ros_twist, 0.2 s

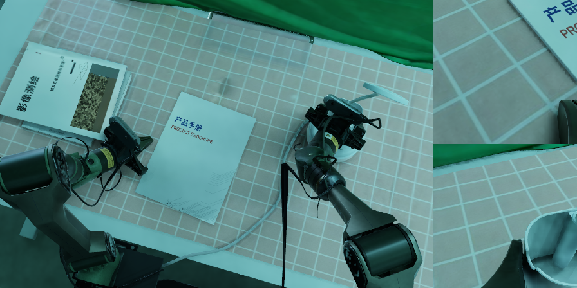R 478 -147 87, 83 -27 -49, -31 -95 1, 70. L 292 299 14, 67 -41 -62, -53 -85 -2, 0. Camera 23 31 1032, 29 9 -95, 30 -96 0

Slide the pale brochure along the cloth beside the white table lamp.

right_twist: {linear: {x: -0.001, y: 0.002, z: 0.005}, angular: {x: -0.02, y: 0.01, z: 0.00}}
right_gripper: {position: 0.053}
left_twist: {linear: {x: -0.002, y: 0.000, z: 0.001}, angular: {x: 0.00, y: -0.01, z: 0.02}}
left_gripper: {position: 0.000}
